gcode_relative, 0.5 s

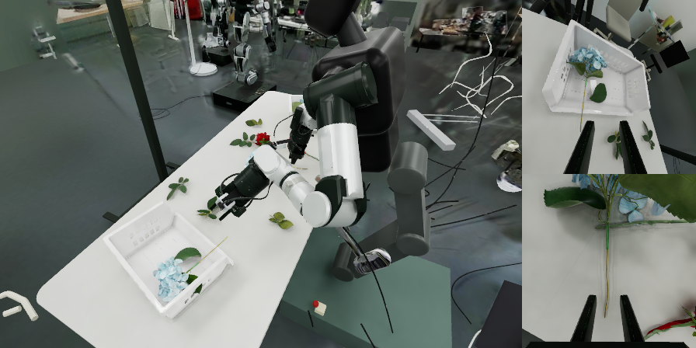R 231 -136 67, 17 14 -97, 61 -79 0, 31. L 251 413 218, 50 57 -65, 84 -13 53, 32. Camera -157 845 880, 38 -65 -66, -87 -50 -1

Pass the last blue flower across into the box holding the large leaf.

T1 G91 G1 X3.0 Y2.6 Z-40.0 A0.0 B0.0 C0.0 S31.9
T2 G91 G1 X0.0 Y0.0 Z0.0 A0.0 B0.0 C0.0 S32.2
